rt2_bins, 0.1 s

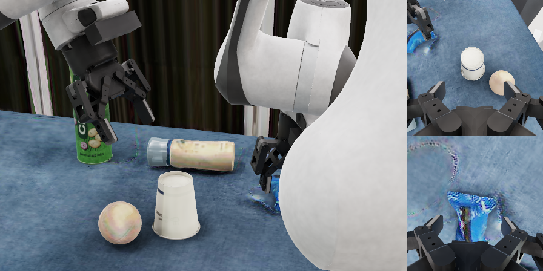R 554 -94 34, 18 10 -98, -46 89 0, 85. L 454 151 153, -18 -50 -85, -94 33 0, 85. Camera -420 -162 550, 89 20 -41, 22 -98 0

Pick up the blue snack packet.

0 128 128 126 128 128 128 0 128 128 128 128 128 128 1
